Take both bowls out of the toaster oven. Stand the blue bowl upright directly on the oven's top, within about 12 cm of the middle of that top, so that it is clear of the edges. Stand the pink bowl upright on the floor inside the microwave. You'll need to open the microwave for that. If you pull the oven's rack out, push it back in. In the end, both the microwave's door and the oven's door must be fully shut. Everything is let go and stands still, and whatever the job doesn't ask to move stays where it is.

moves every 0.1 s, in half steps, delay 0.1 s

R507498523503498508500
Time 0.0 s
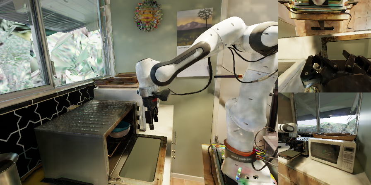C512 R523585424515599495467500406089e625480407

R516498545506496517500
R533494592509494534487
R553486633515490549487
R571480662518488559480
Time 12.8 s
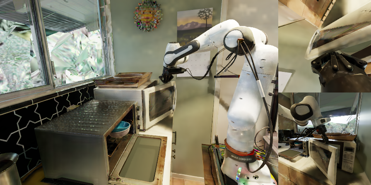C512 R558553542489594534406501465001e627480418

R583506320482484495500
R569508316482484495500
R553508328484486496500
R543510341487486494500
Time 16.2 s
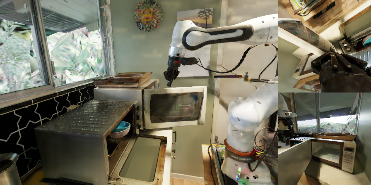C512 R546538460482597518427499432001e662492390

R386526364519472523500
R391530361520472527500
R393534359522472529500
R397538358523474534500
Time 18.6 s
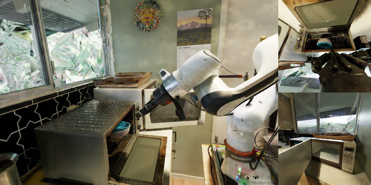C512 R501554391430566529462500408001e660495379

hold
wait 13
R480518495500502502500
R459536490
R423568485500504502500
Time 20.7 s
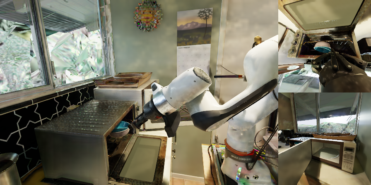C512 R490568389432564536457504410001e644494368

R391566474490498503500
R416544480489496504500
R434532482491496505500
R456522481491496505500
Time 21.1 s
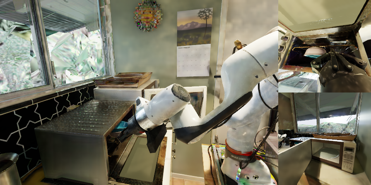C512 R477580389434566536455504411001e625495362

R470516482493496505500
R483514481493494505500
R493522481493494503500
R509540479495496503500
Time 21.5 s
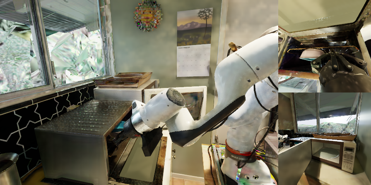C512 R473583388433565536455502411001e620497361

R524558477496496501500
R533570479
R544582478494496497500
R546582478495498495500
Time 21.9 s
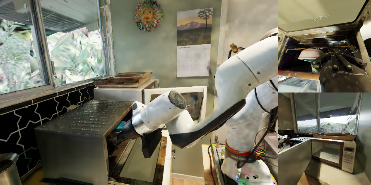C512 R472583388430562535456502410001e620498358

R546582478493498493500
R545584480492498489500
R545584480490498488500
R545584480490498486500
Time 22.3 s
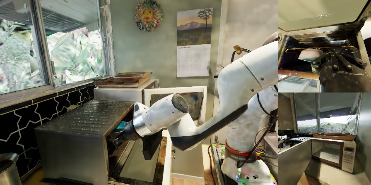C512 R472583388428560536456502410001e621501356

R545584480490498486500
R545584480490498486500
R545584480490498486500
R562584475490498486500
R581584469490498486500
R600584466490498486500
R617584460490498486500
R625584460490498486500
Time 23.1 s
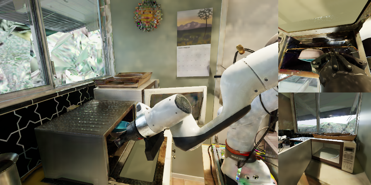C512 R475583387428559536456502410001e624501355

R629584458490498486500
R629584458490498484500
R627584460488500484500
R625584460488500482500
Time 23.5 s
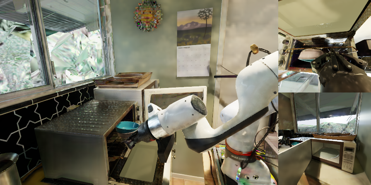C512 R486583384427558536457501410001e635502355

R623584461488500482500
R623584461488500482500
R623584461488500482500
R610574466490498482500
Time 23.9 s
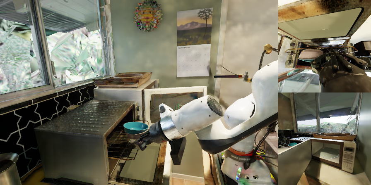C512 R496582381427559536456501410001e647503357

R597564470490498482500
R572532476490498482500
R547498483488498484500
R527468492488498482500
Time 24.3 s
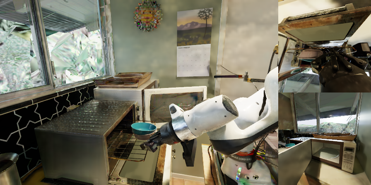C512 R505582379429560536456502410001e657504362

R506436499489496480500
R491416519485494461515
R484406530480490443515
R479410535476488428524
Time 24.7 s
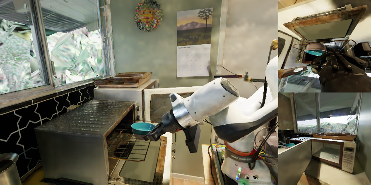C512 R508572382435567537454504411008e661499372

R473422534471486421515
R471448522473486433517
R468466512478486446510
R472490496483488465500
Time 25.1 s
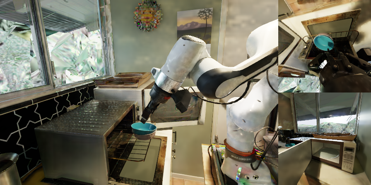C512 R508558390459587529457510410031e653489386

R480502485487490478500
R486508482492492487500
R492508485493492493500
R494506487495494495500
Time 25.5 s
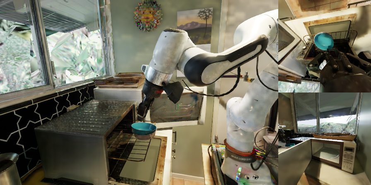C512 R505557391468591525460511409033e645485390

R494506487495494495500
R493504491495494495500
R495504493494496497500
R494502497
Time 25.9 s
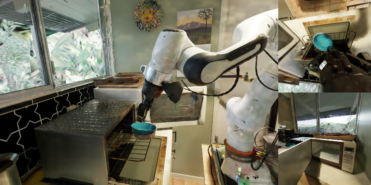C512 R505557389469592523462510408033e644484391

hold
hold
hold
hold
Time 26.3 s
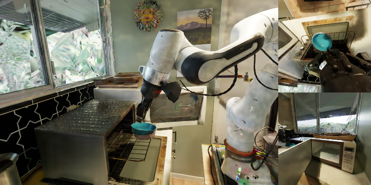C512 R504557389469593521463509408033e643484392

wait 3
R498518502
R494540501
R492556501
R488568500
R488568500
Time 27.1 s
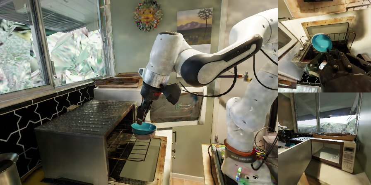C512 R504561389470593520464509407033e642484392

R488564502
R489556504503504505500
R489550506505504505500
R491536509505504505500
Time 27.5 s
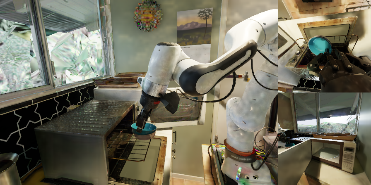C512 R504569388471594519464508407033e639483393

R491522509505504505500
R493514509505504505468
R493508509507504507468
R493508509507504507471
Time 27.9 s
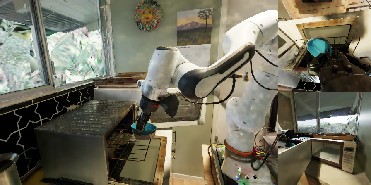C512 R503572388471594519464508407025e638483393

R493508509507504507481
R495508507505502505491
R499506506
R501506506
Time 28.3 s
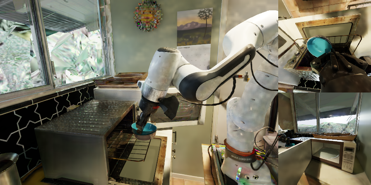C512 R502572389469593521463509407004e637483392

R503504505
R503504505
R503504505
R504504503
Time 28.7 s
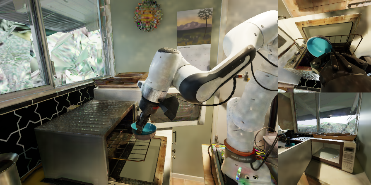C512 R502572389469592522463509408004e638483392

R504504503
R504504503
R504504503
R504504503
R504504503
R504504501
R504504501
R504504501
R504504501
R504482501
R504460501
R506424501
R506386499
R507356495
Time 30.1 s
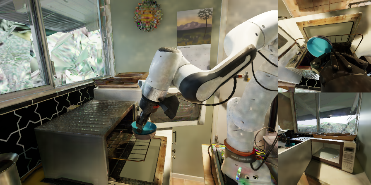C512 R502570390469592523462510408004e639483391

R508340489
R509362483494494497497
R509390481495494495497
R507428481493494495497
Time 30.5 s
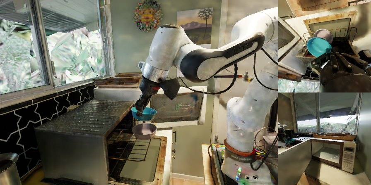C512 R503552391467591525460511409004e643484390

R505456482493494493497
R505472482493494493497
R504476484493492493497
R503478482493492495497
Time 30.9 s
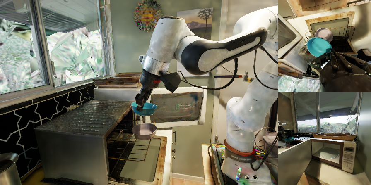C512 R503547391468591526460511409004e644484391

R503476482493492495497
R500478484493494495497
R500486488494496497497
R497494493
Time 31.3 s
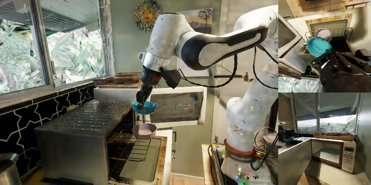C512 R504545390469592523462510408004e644484391

R496502497
R498506500
R500504500
hold
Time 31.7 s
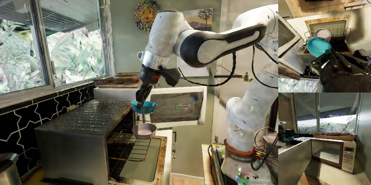C512 R503545389469593521463509407004e643484392

hold
hold
R485494508506486501497
R468490513510474499497
R442482524518454499497
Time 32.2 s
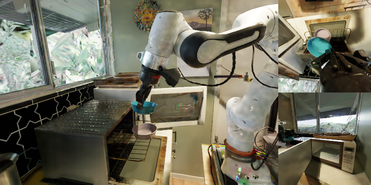C512 R503544389469593521466510407004e642484393

R418478533523438497497
R387482540525430498497
R364484543525428498497
R340496543520444499497
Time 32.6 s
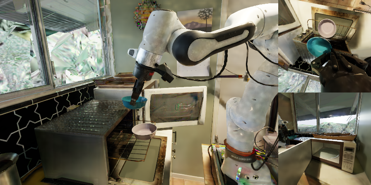C512 R494541394465591521494520402004e636482396

R324504541514460498497
R321512537508476499497
R319514536504486501497
R346520528502492502497
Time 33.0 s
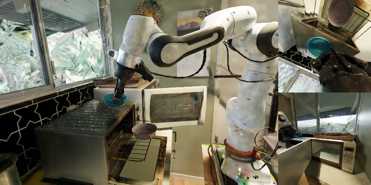C512 R474541400463591520513527404004e618481403

R374526520
R416532508
R448534498
R471528494503500507497
